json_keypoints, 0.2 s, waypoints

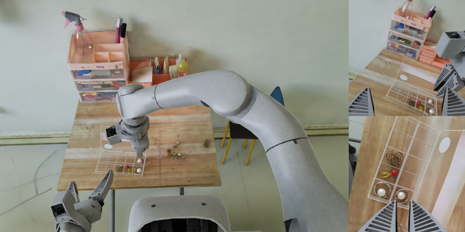R 504 130 72, 16 5 -99, 96 23 17, 20. L 345 257 172, 93 0 -35, 11 -94 31, 119. Camera -123 5 995, 66 -1 -75, -3 -100 -1
{"right": {"points": [484.0, 123.8, 190.0, 484.7, 125.2, 68.4, 522.8, 134.6, 75.3]}, "left": {"points": [232.8, 257.0, 214.2, 352.9, 191.1, 193.1, 337.1, 322.2, 150.2]}}

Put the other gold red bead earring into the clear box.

{"right": {"points": [489.9, 108.8, 196.0, 491.3, 106.3, 74.4, 525.8, 123.6, 80.8]}, "left": {"points": [232.8, 257.0, 214.2, 352.9, 191.1, 193.1, 337.1, 322.1, 150.2]}}
